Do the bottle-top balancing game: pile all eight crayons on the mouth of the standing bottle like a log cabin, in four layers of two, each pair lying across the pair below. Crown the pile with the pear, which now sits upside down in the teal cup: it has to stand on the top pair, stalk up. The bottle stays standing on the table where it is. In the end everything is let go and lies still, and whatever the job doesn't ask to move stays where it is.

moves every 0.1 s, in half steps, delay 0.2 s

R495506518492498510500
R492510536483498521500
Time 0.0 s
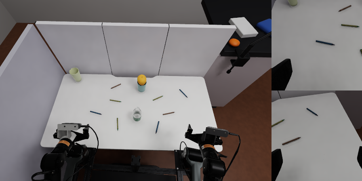C559 R588687304518556581598498480100 L423688308506560580600496496100

R481520559473498529500
R476524573472498531500
R483512555483498519500
R473516553483498519500
R465524556479498519500
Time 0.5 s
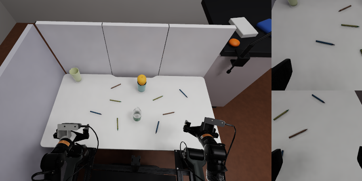C559 R585692313506571570598510481100 L423688308505560580600496496100

R465526554479500517500
R462532552479504513500
R462538552476504509500
R462536546480502507500
R456540540480500505500
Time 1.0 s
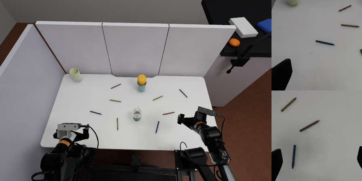C559 R577700322496583556596519479100 L423688308505560580600496496100

R452546538478500505500
R460538532484500503500
R457542526484500503500
R451548524482498501500
R463536520486498499500
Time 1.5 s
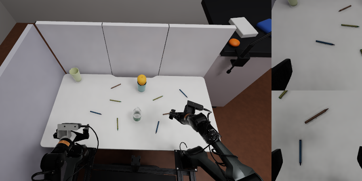C559 R568709327493591542595519475100 L423688308505560580600496496100

R461540516488498499460
R457546512486500497460
R452556508484500497460
R452558506484500497460
R456556502486500495472
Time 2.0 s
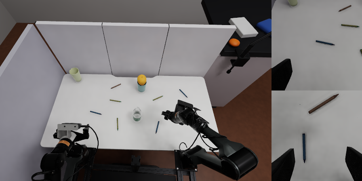C559 R559720328494596528595514473054 L423688308505560580600496496100

R458552500488498495488
R464548498490498494500
R466548496490498494500
R470544493490500494500
R472542491492500494500
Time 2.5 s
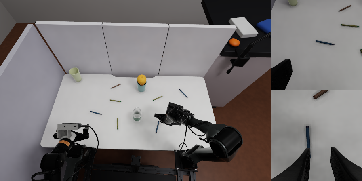C559 R552732327497598517596508472026 L423688308505560580600496496100

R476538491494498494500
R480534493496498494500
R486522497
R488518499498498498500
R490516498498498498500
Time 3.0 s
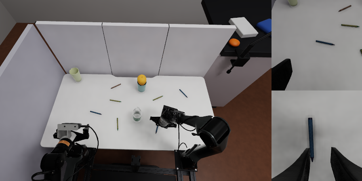C559 R547739324501599512596503471026 L423688308505560580600496496100

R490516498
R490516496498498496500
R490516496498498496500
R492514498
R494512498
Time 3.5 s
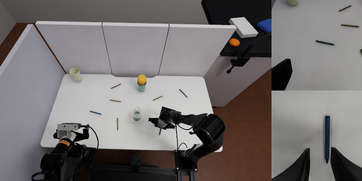C559 R546742323502600510596501471026 L423688308505560580600496496100

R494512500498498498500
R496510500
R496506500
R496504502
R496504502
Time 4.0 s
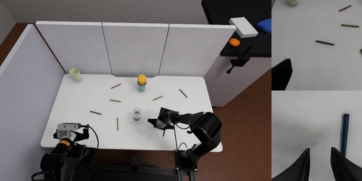C559 R545743322503600508596499471026 L423688308505560580600496496100

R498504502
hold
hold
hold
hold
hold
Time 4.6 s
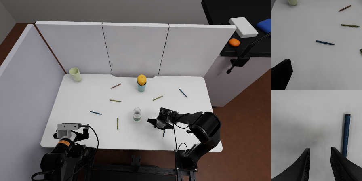C559 R545744322503600508596499471026 L423688308505560580600496496100

hold
R512498493
R525498489
R535500482
R539498480
R531498486
R527498489
R524498491
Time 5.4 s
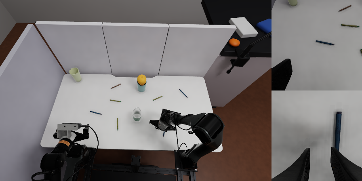C559 R549744320503600508596499471026 L423688308505560580600496496100

R523498489
R521498489
R521498489
R520498491
R518498491
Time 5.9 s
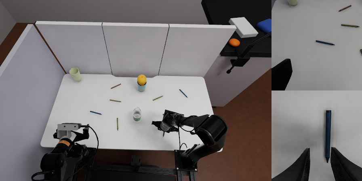C559 R552744318503600508596499471026 L423688308505560580600496496100

R518498491
R514498493
R512498495
R508498496
R508498496
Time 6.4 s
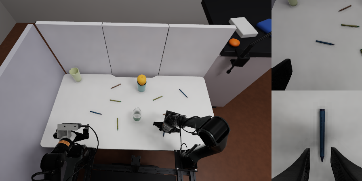C559 R554744317503600508596499471026 L423688308505560580600496496100

R508498496
R508498496
R506498498
R504500500
hold
hold
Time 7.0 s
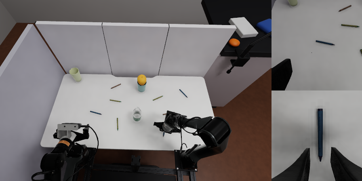C559 R555743317503600508596499471026 L423688308505560580600496496100

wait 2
R498510492
R495520486
R495528480
R493534478
R495536482
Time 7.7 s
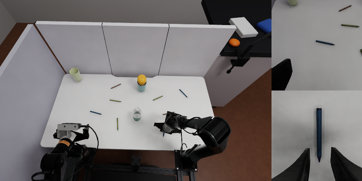C559 R555745316503600509596500472026 L423688308505560580600496496100

R495534484
R495528488
R498524490
R498520492
R500516494
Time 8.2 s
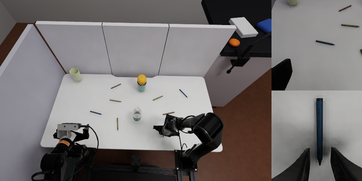C559 R554751314503600510596500472026 L423688308505560580600496496100

R500510494
R502508494
R502506494
R502506492
R502506494
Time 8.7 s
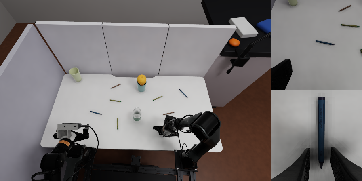C559 R554752314502599510596501472026 L423688308505560580600496496100

R502504494
R500502496
hold
R500502498500500498473
R500502500500500500473
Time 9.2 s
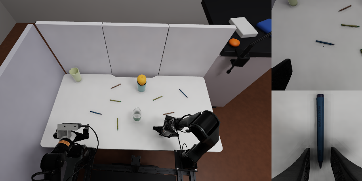C559 R554752313503600509596500471026 L423688308505560580600496496100

R502500500500500498487
R502500500498500498494
R502500500498500500494
R502500500500500500494
R500488500 L503488512494510508500
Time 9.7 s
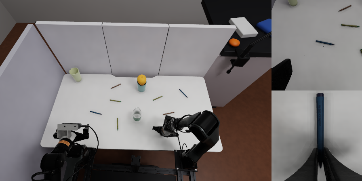C559 R553753313502600509596500472007 L423688308505560580600496496100

R498474502 L507476524489518517500
R494452506502492498494 L510466540483528525500
R485432515504482500494 L512458549483534529500
R473420521506470500494 L519460559483538527500
R469416524508466500494 L521464565483538527500
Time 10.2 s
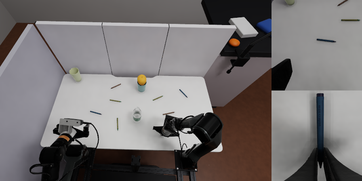C559 R553748313504599509597498475007 L424684313507568573599506485100

R467416524508464500494 L524472573483540525500
R467418526508462500494 L526478577483540525500
R465420526508462498494 L528486583485542525500
R465422526510462498494 L530492585485542523500
R465424524510464500494 L532502587485542521500
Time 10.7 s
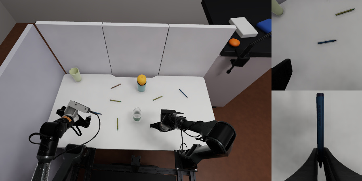C559 R547733318503599514600497500007 L429679328511580559588520457100

R465424526510464500494 L536508586485542519500
R475444519508474500494 L529508561491530512500
R475446517508474500494 L531514561491528510500
R475446519508472500494 L533522566489532513500
R477450519508476500494 L529514557492528510500
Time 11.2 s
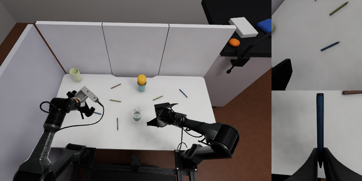C559 R542722322503598518598494520007 L434681343513588547572524435100

R477448519510474500494 L533524558491530510460
R475446521510474500494 L535532562491530510460
R479450519510474500494 L533528556492528508460
R477450521510474500494 L535536556490530508460
R477448521510472498494 L539544558490532508473
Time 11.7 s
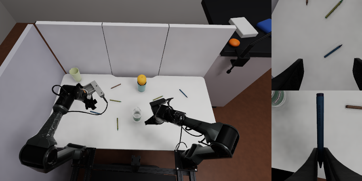C559 R537714326501598521593491536007 L440688356513593536555523420054

R479452521510474498494 L537540552490528506489
R477454523510472498494 L539546550490528506500
R475456523510470496494 L540552550490530506500
R479462519510474496494 L536544540492524504500
R477462521510472496494 L536550538492526504500
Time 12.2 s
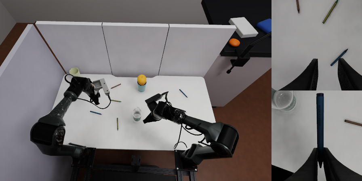C559 R533707329499597525585487551007 L447698366513596525537519409026

R475460523512470493494 L538554540490528504500
R479466521510476496494 L532542532494522502500
R477466521510474496494 L533546528494522502500
R473466523510472494494 L535552528492524502500
R467466528512466491494 L540562530490526502500
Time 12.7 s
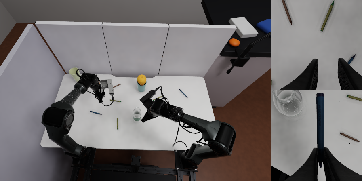C559 R528702333499596529575482564007 L452708373512598517521514403026

R465470530514464491494 L537566528490526502500
R467478530514462491494 L535562524492524502500
R467484530514462491494 L535560522492524502500
R465488530514464491494 L533556518492522500500
R463490530516464493494 L531554515492520500500
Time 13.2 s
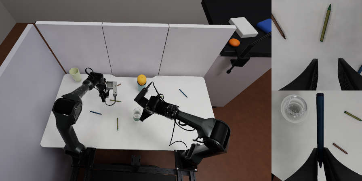C559 R523699337500595532557473578007 L458722378511599508504508400026

R465490530516464495494 L529550511494518500500
R465490528516462495494 L529546511494518500500
R467492526516462493494 L526542509494516500500
R469492522516464493494 L524536507496514500500
R477490517514474497494 L520526503496510498500
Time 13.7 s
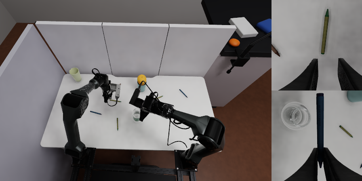C559 R518701341499593538535465587007 L462732380509600502492502400026

R479488515512476497494 L518520503498508498500
R483492513512478497494 L518518503498506498500
R483494513512478495494 L518518503498506498500
R485496511512474495494 L518518501498506498500
R485498511512472493494 L516518501498506498500
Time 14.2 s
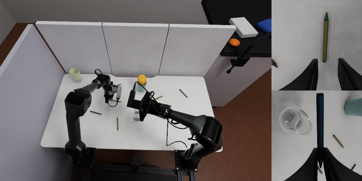C559 R515701343497591542519459589007 L463737381509600499487500401026

R486498509512474493494 L516518501498506498500
R486496509510480496494 L518518501498506498500
R488494507508486500494 L516512501
R490492504506492502494 L516506501
R490490504504494504494 L514502501
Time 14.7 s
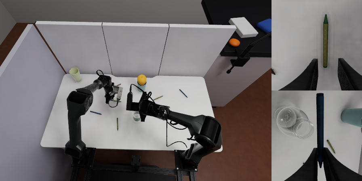C559 R513703344496589545504455589007 L464740381509600498483499401026

R492490504504496504494 L514502501
R492490504504496504494 L512502499
R494490502 L512502499
R496492502 L510502500
R498494500 L506500500
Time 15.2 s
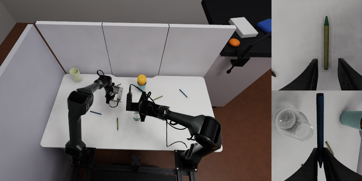C559 R513703344495588546503454589007 L465740381509600498483499401026

R500494500
R500494500
R500496500
hold
hold
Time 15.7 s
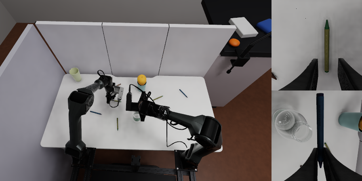C559 R512702345494588547503453588007 L466741381510600498483499401026

hold
R502502500 L492508502
R504506498 L484518503
R504510498 L478526503
R506512498 L472532503
R504514498 L470534499496500502500
R504514498 L472534495
R502514498 L476530493
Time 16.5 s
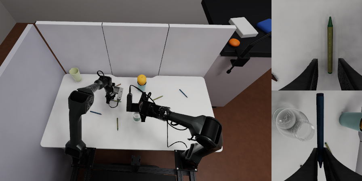C559 R513704344494588547501453588007 L464744383510599499481501402026

R502512498 L480528493
R502512498 L482524493
R500510498 L484522493
R500508498 L486518493
R500506500 L488514491
